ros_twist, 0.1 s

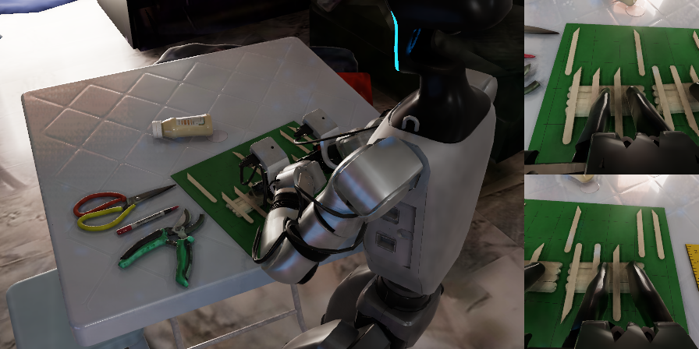R 275 -128 17, 72 -12 -68, -18 -98 -1, 21. L 295 -2 17, 72 -15 -68, -22 -98 -1, 20. Camera -216 632 746, 48 -60 -65, -78 -62 0

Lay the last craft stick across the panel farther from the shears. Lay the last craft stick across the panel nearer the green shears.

right_twist: {linear: {x: 0.021, y: -0.013, z: 0.084}, angular: {x: -0.04, y: 0.00, z: -0.02}}
right_gripper: {position: 0.021}
left_twist: {linear: {x: 0.016, y: -0.008, z: 0.079}, angular: {x: 0.00, y: 0.00, z: 0.00}}
left_gripper: {position: 0.021}
